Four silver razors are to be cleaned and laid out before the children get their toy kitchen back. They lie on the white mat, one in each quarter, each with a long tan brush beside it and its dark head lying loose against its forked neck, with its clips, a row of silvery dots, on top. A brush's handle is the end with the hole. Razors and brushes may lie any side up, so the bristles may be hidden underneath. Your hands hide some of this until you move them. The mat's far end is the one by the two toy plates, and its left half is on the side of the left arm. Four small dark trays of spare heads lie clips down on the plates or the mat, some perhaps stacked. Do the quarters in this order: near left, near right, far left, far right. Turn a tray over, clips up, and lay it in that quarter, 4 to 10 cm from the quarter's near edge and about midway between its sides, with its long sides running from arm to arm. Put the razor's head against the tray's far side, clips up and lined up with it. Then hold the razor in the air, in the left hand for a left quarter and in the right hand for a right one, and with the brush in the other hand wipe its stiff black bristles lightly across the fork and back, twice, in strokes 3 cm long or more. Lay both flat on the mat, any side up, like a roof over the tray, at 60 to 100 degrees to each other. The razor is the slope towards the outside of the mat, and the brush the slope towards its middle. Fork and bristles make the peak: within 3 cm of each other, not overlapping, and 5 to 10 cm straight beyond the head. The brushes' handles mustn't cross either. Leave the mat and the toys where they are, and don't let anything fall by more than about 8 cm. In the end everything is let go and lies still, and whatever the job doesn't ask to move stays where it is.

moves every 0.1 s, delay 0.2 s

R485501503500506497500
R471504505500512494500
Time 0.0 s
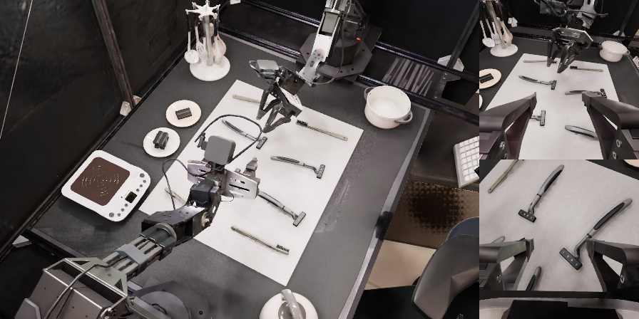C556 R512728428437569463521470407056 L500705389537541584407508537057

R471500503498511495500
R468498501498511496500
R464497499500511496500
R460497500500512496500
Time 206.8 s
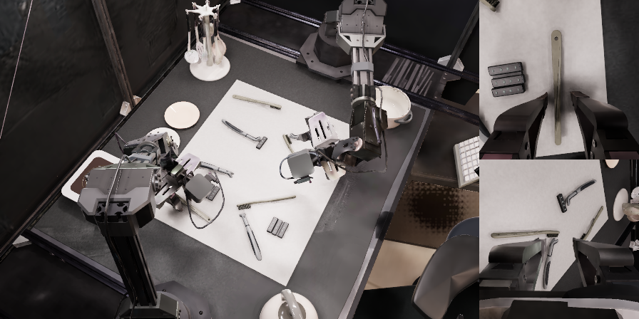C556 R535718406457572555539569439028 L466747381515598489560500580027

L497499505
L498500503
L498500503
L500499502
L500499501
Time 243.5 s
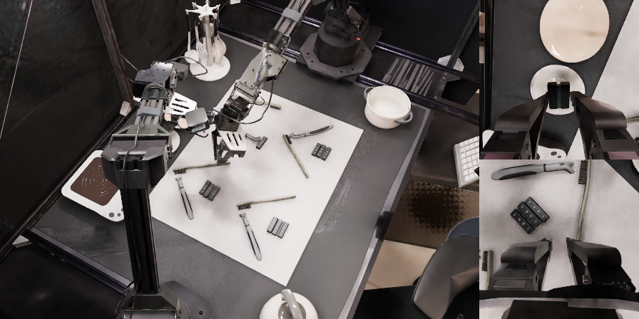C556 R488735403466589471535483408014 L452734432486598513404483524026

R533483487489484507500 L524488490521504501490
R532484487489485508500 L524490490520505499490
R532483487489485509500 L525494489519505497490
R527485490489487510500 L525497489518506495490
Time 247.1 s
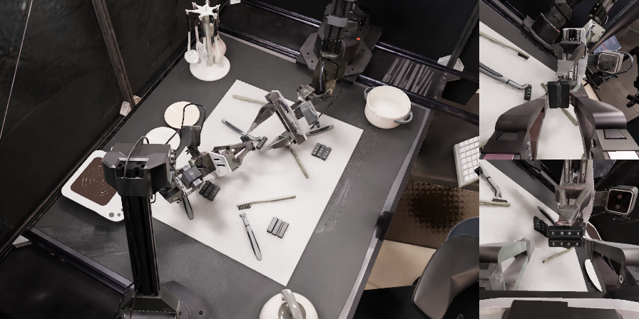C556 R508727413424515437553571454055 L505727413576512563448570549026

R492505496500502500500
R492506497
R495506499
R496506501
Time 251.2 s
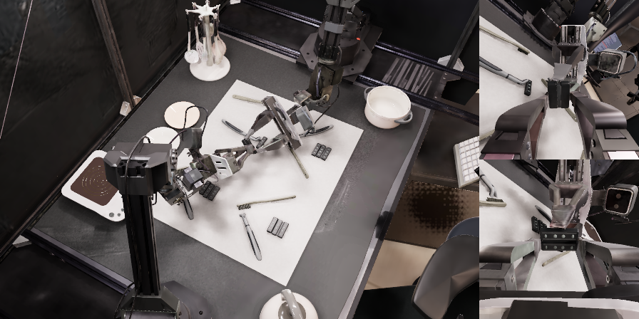C556 R505728411423514438552571452041 L505728412577514563448571548027

R500495500 L501504497
R500495500 L500505497
R500495500 L500505497
R500495500 L499504498
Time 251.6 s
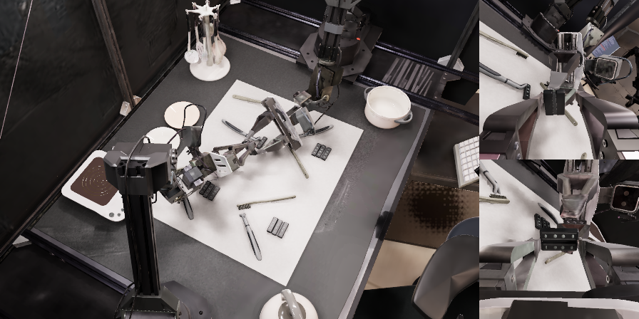C556 R505730412423516438553571453041 L505727413577511563449570550040

R508500505502497497490 L491502492497497501500
R516505509505495494490 L482501486495494501500
R517500516510491491490 L474503489494490503500
R516492520512488489490 L470507494492487506500
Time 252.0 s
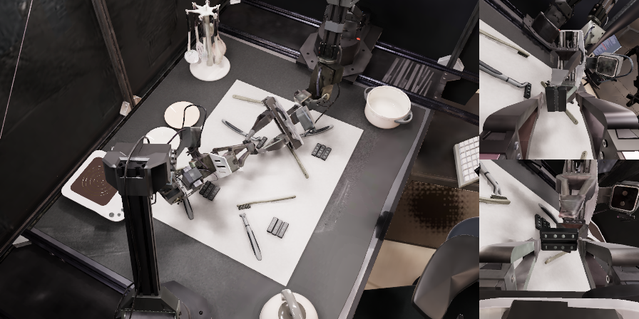C556 R507730413425519437555571456041 L503727411575513565447570547040

R509481524514487491490 L472509508493485510491
R503477527514488494490 L474509520495483513491
R500480523513490497490 L477508526496483514491
R499487518513491499490 L481506528497484514495
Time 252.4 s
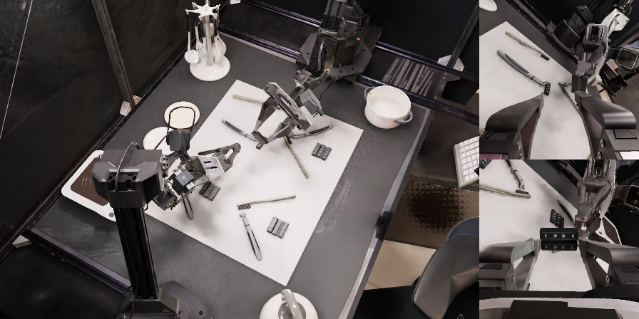C556 R512724419438536430568569476041 L492729414560526576432566531033

R500498516515491499490 L487499528501489515500
R500503517516492499490 L491493527505493515500
R499506516517492499490 L497498517507499516500
R499505514517492499490 L500505507507504517500
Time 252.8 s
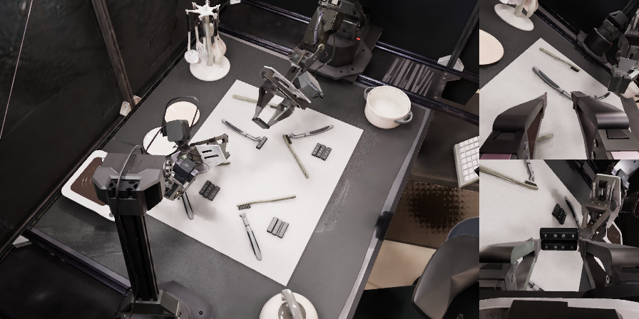C556 R513721425447549431571570496041 L486730423542535584417551520029

R498504514518492499490 L502506502512511529500
R498504514518491500490 L503506501517517540500
R497504514518491499490 L504505501520520546500
R497505513519491499490 L503505501521520547500
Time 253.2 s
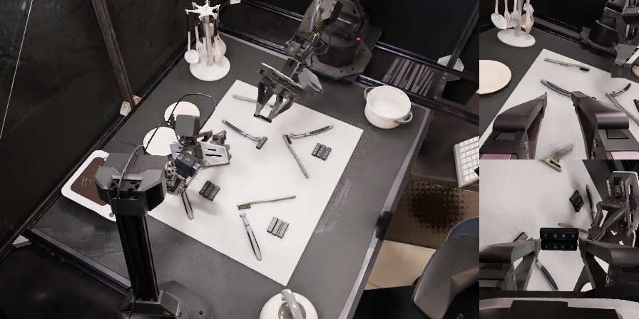C556 R514723431455564437570568520041 L485729424539536585408513536029

R496504513520491499490 L503505501521520547500
R497506513521491500490 L502504501521520546500
R496507512520491500490 L502504501521520546500
R495508510519492499490 L501504501521520546500
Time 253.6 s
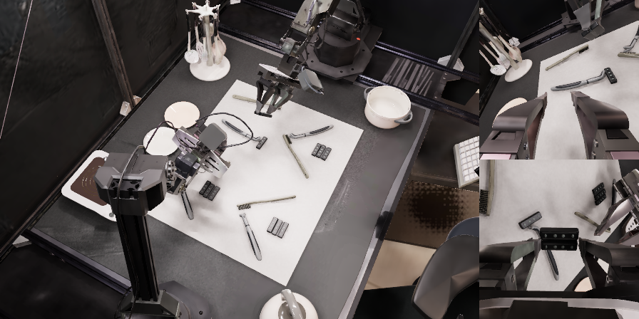C556 R514724436463578449566560544041 L486729424539536585434447553029

R496512509519492498490 L501504501513512528500
R496514508518493498490 L500504501504504510500
R497516508518493497490 L500504502
R498518507519493497490 L500503502
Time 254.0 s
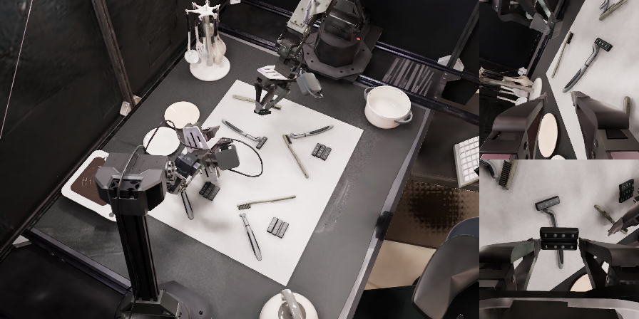C556 R514727440468588465562547563041 L487729424539535585472417548029

R499519507519492496490 L499503502
R500518506520492496490 L499504501
R499517506520492496490 L500504501
R500517505520491497490
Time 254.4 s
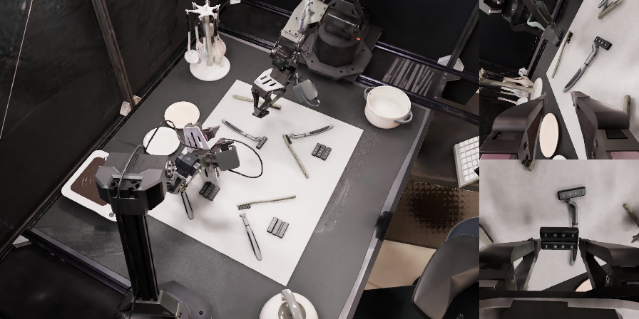C556 R513733443475595483558529576041 L487730424539536585473417548029

R500518503518491497490
R499518501516492497490
R498517499511495497490
R499514497506497497490
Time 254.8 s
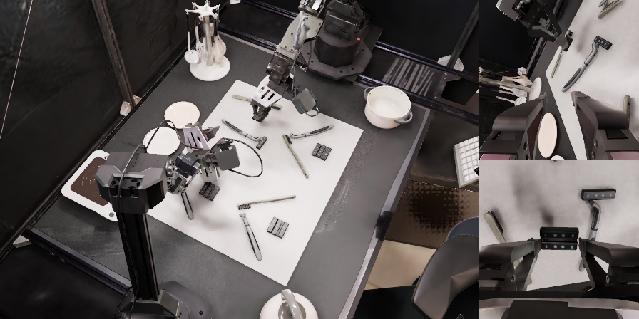C556 R513739445479598501551510586041 L487730425539536585472417548029

R499513497504498498490
R500509497503498498490
R500509498503499498490
R500508498503499498490
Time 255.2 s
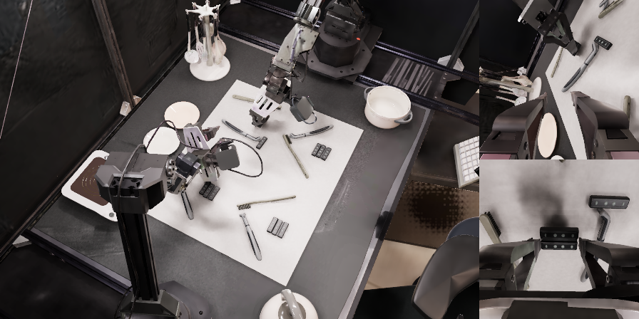C556 R513743445481598507549504587041 L487730425539536585471417548029

R500509498503499498490
R500509499502499498490
R501507499
R500504499
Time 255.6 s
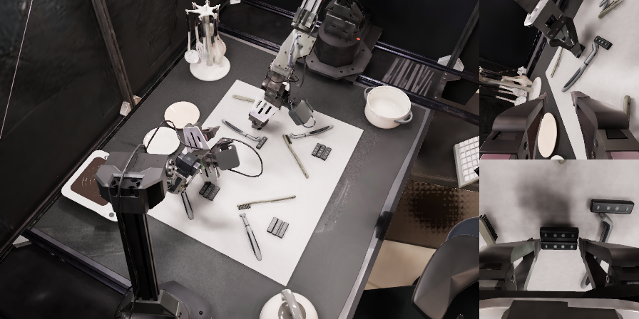C556 R513746445483598509549501587041 L487730425539536585471417548029

R500503499
R500502499
R500502499
R500502500
hold
R500502499
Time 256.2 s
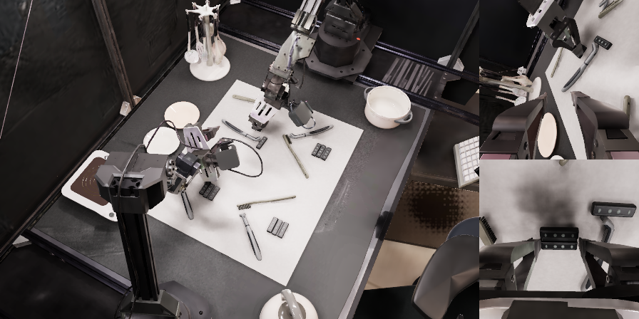C556 R513746444483598509548500588041 L487730425539536585471417548029

hold
hold
hold
hold
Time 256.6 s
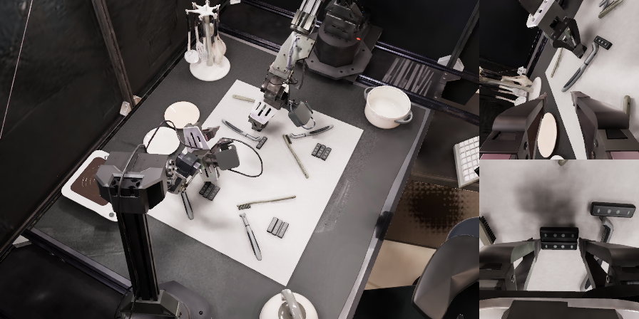C556 R512746444483598509548500588041 L487730425539536585471417548029

hold
R501502501
hold
R501502501
hold
hold
R501502501501500500515
R500501500501500500515
R501502500501500500512
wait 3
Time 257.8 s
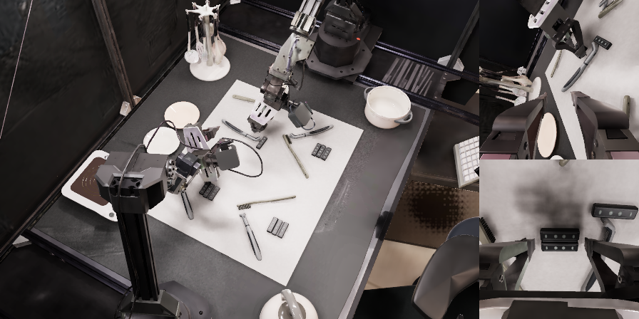C556 R513747444484598510548499588054 L487730425539536585471417548029

hold
R503490500497501501500
R506482502495503501500
R507480489492505496500
R509484476491506491500
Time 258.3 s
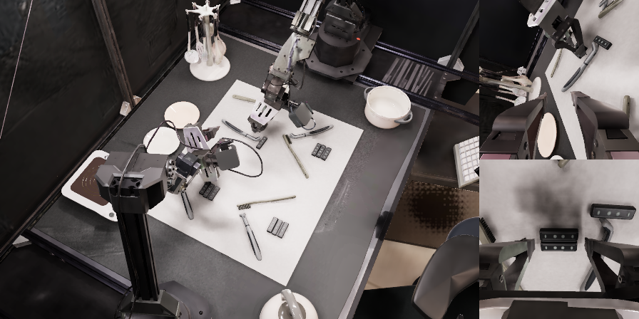C556 R513744444483598508549502587054 L487730425539536585471417548029

R504489467491505490500
R500494468493503491500
R497497473495502493500
R496497482496501495500
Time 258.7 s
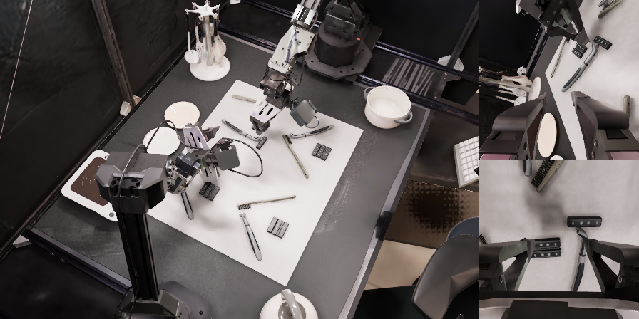C556 R516741434493600499554504584054 L487730425539536585471417548029

R495504490499500497500
R493508496
R492509498501500499500
R493505499
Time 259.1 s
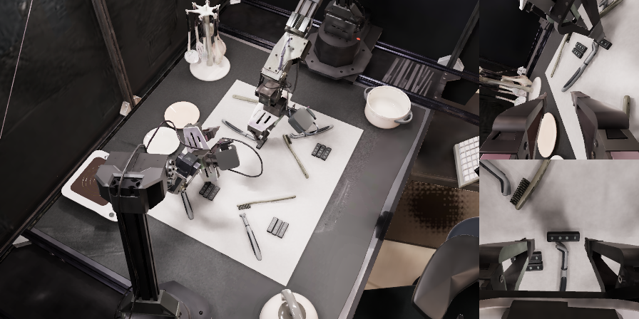C556 R516742429498600498553503585054 L487730425539536585471417548029

R494505500
R495504501500501499500
R495506501501501499500
R495506501
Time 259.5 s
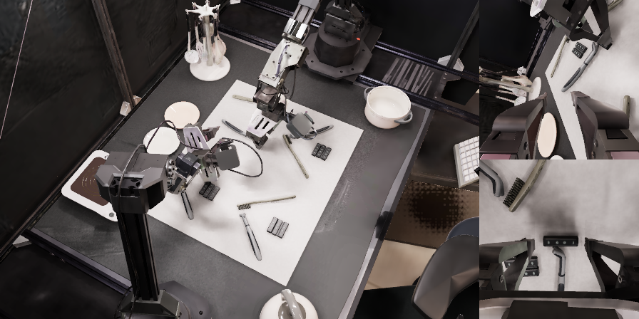C556 R516745428499600499553501585054 L487730425539536585471417548029

R494505501501501499500
R494502501
R495500502
R495500503
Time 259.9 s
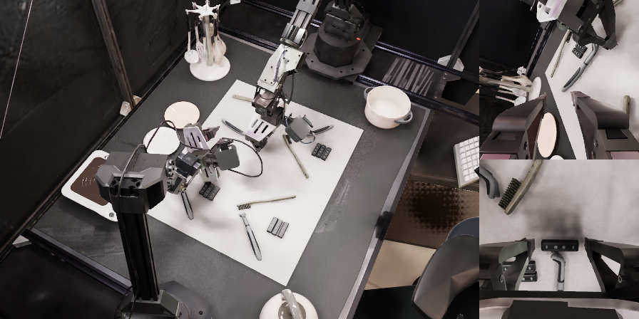C556 R515747428500600501553499585054 L487730425539536585471417548029

R496500503
R496500503
R495499503
R496499502
R497500502
R498500502
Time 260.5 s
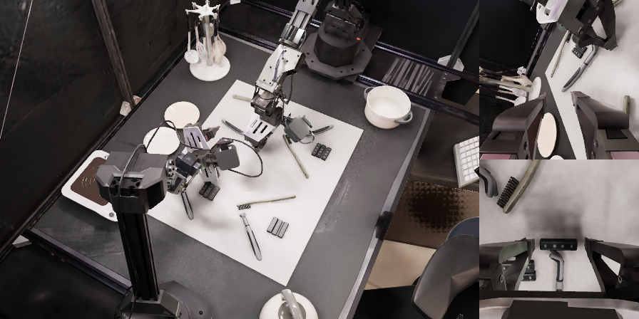C556 R515747428501600500553499585054 L487730425539536585471417548029

hold
hold
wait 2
R500500500500500500460
R500500500500500500460
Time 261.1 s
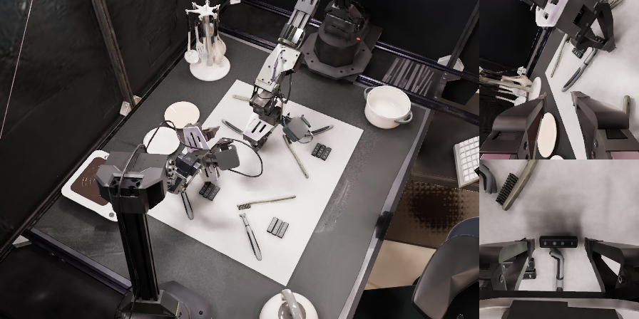C556 R514747428501600500553499585054 L487730425539536585471417548029

R501500500500500500460
R501500500500499500460
R502500500500500500460
R503491499498500501490
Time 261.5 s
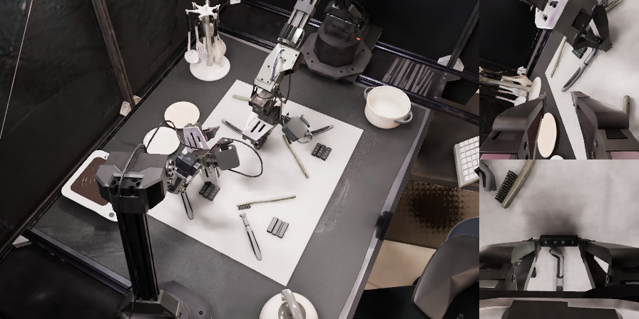C556 R514747429501600500554499584040 L487730425539536585471417548029

R504480498496500503490
R499474507495501504490
R493473514494502505490
R488482525496501504490
R483491534498500502490
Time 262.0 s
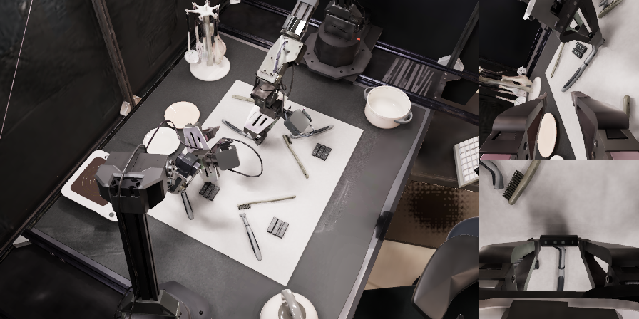C556 R514741430497600496554505584040 L487730425539536585471417548029

R482496537
R486500536500498501490
R490503531501496500490
R495503520501497500490
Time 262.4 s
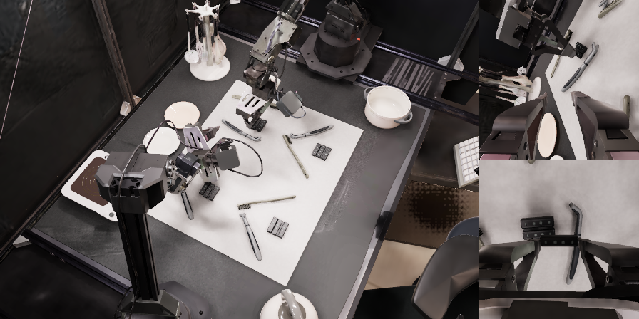C556 R507739443495600495553507585040 L487730425539536585471417548029

R499508510502498498490
R501513502502498498490
R502514500503499497490
R501513500503499497490
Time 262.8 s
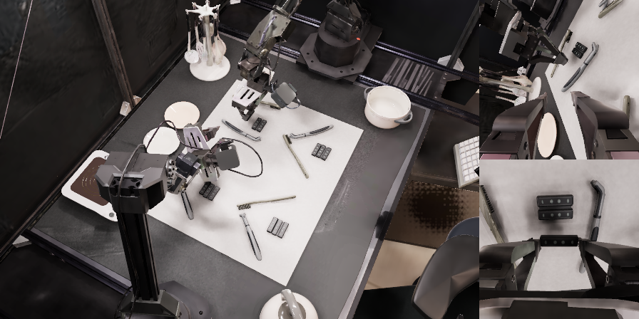C556 R506742448497600496550505586040 L487730425539536585471417548029

R500511499
R498509497501499499490
R498506497
R499502496
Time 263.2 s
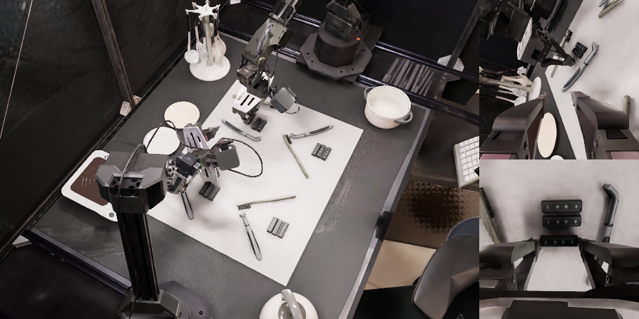C556 R507746448500600500550500587040 L487730425539536585471417548029

R501500495500499500490
R502500495
R502500495500498500490
R504500494
R506500493
R505500493
R504500494
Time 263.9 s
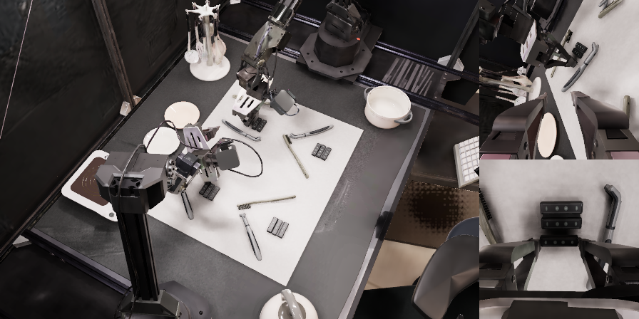C556 R507747448501600500549500587040 L487730425539536585471417548029

R504500495
R503500495
R503500496
R502500496
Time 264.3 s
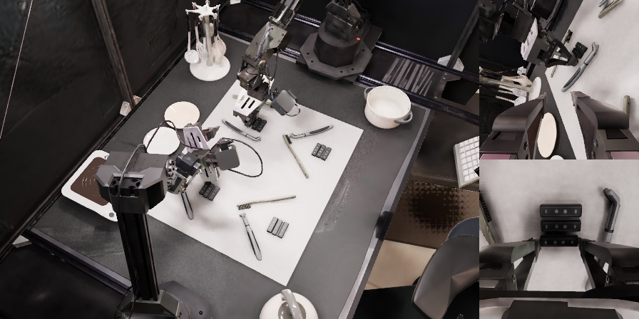C556 R508747447501600500549500587040 L487730425539536585471417548029

R501500498
R500500498
hold
hold
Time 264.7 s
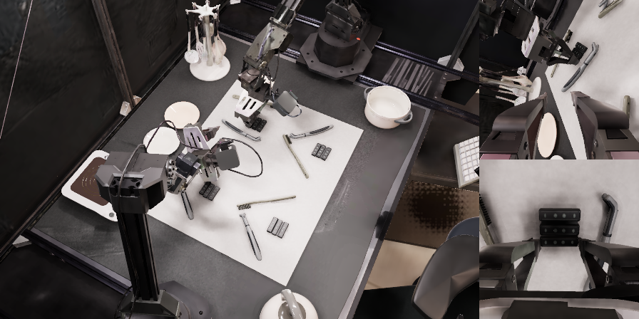C556 R508747447501600500548500588040 L487730425539536585471417548029

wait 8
R500500500500499500515
R500500500500499500515
R500500500500499500512
hold
hold
hold
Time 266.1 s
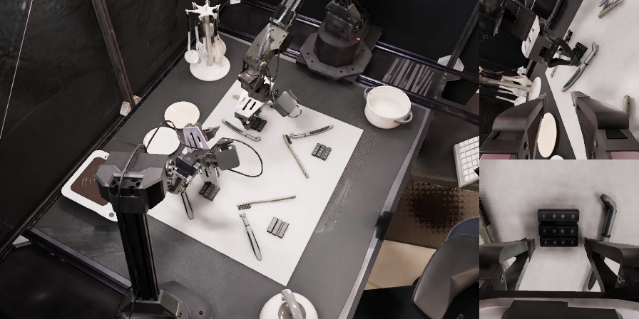C556 R508747446501600500548500588053 L487730425539536585471417548029

hold
R499491501499499503500
R497481501497498506500
R500477514497493512481
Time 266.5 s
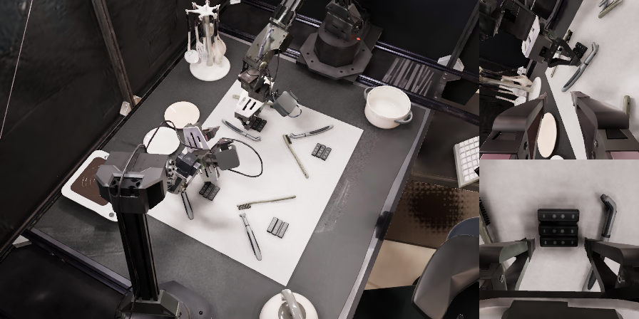C556 R508747446500600500547500588054 L487730425539536585471417548029

R505480528499490516481
R511487535502490516481
R515493537503492513490
R515497533503494509495
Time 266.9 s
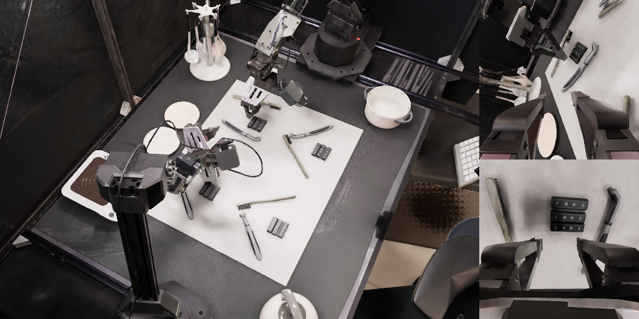C556 R509740453484599497537509593031 L487730425539536585471417548029

R510499522502496506500
R509507516503499501500
R508512513504501498500
R508514511505502497500
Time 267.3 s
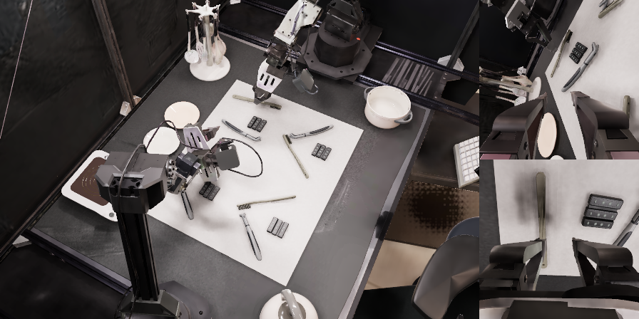C556 R512739460476597498530509595027 L487730425539536585471417548029

R507515511505502497500
R506511509504501497500
R504511507503501497500
R503511506503501497500
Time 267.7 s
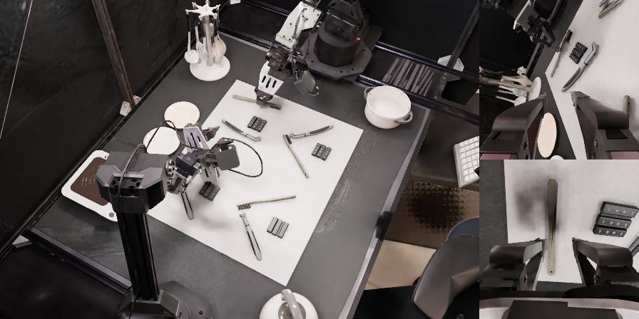C556 R514742462478598502531505595027 L487730425539536585471417548029

R501511504503501498500
R500511503503501498500
R499509502503502498500
R498505501
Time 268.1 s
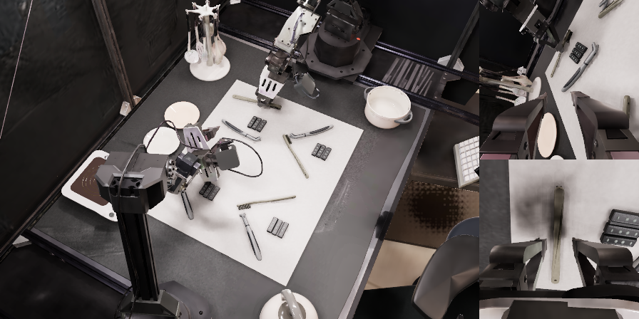C556 R515746463482598505532501595027 L487730425539536585471417548029

R498502501
R499501501
R499501502
R499501502
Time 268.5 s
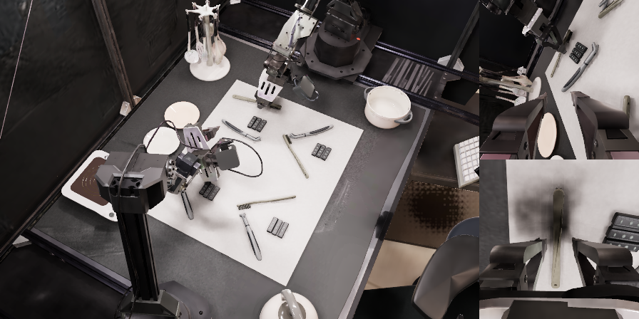C556 R515747463482598507532499595027 L487730425539536585471417548029

R499501502
hold
R499501502
R500501502
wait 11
R500501500500499500473
R500500501500500500473
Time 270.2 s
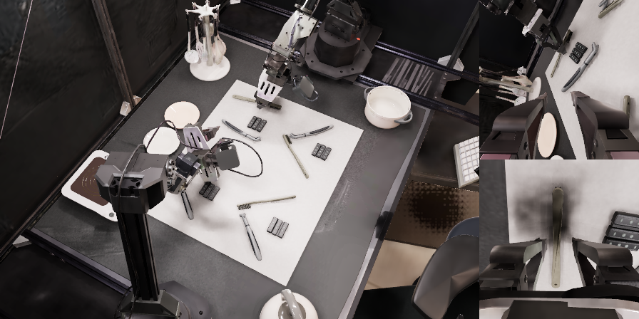C556 R514747463482598507533499594027 L487730425539536585471417548029

R501501501500500500487
R501500501500500500492
R501501501500500500492
R500500500500500500492
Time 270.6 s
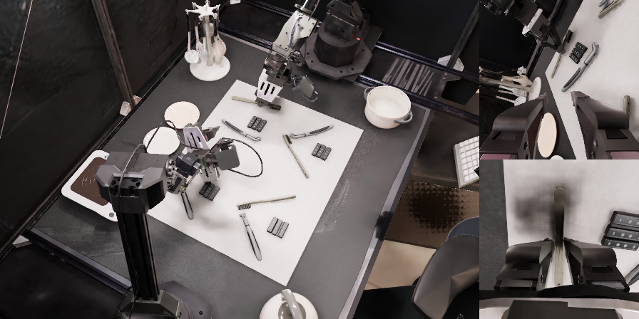C556 R514747463482598506533500595009 L487730425539536585471417548029

R503492502497501501492
R505484502494502503492
R502476488489503503492
R499472473485504501492
R499478473487503500492
R496481465486502499492
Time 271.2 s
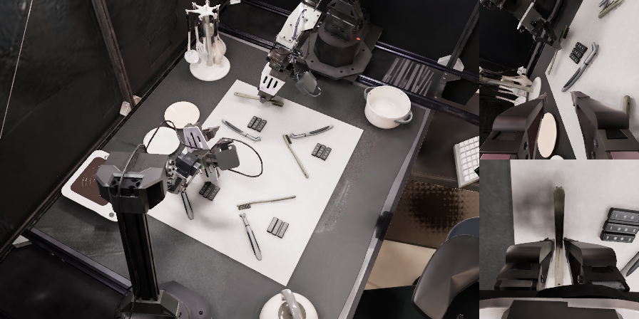C556 R516742461482598499536508593009 L487730425539536585471417548029

R496482457485501498492
R496484456485500497492
R496483454485499497492
R495482452485499497492
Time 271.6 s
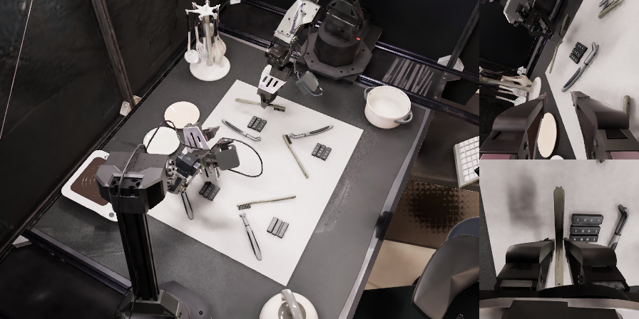C556 R516738451485598485539520590009 L487730425539536585471417548029

R495481453485499497492
R494479453485498498492
R494479451485498498492
R494479453485498499492
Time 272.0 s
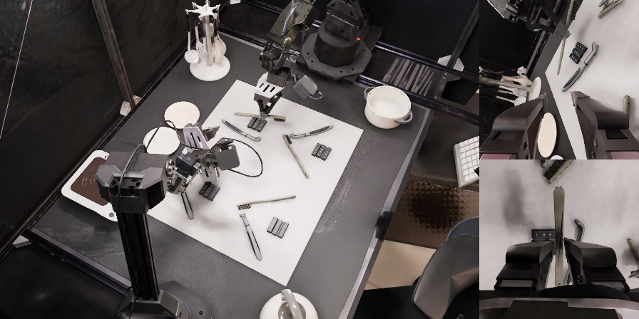C556 R515735438491595471540531587009 L487730425539536585471417548029

R495486459489496500492 L513499493500503500500
R495491464492494501492 L527496488501507500500
R495492472495494502492 L527495487501507500500
R497492481496496501492 L528498489500507500500
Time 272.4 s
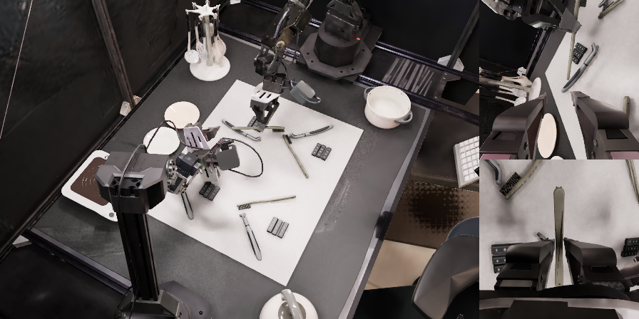C556 R514733426494592460537539584009 L489730424541536584472417549029

R499490486497498501492 L525503491500506500500
R499489489497499502492 L524504492500506500500
R499489490497499502492 L520506493499505500500
R500490490497499502492 L513508499499503500500
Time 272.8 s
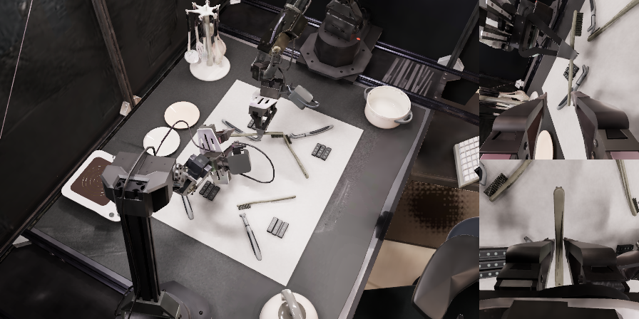C556 R513734424495591459535540585009 L498729421547535581476417550029

R500490490497499502492 L510507504
R500491492 L509506507500502500500
R499493495 L507503506
R499494497 L506503506
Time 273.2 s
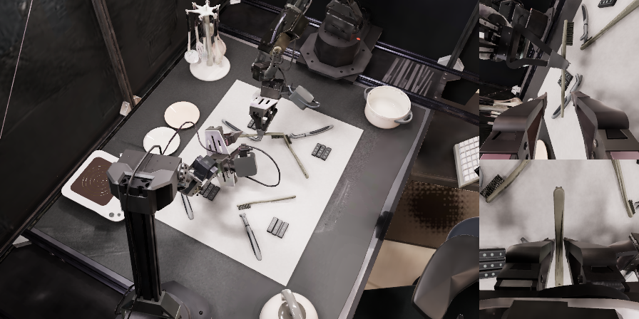C556 R513732422495591458534541585009 L501731422549535580477417551029

R499496499 L507504506
R500498499 L508505507500502500500
L507505506
L505503505
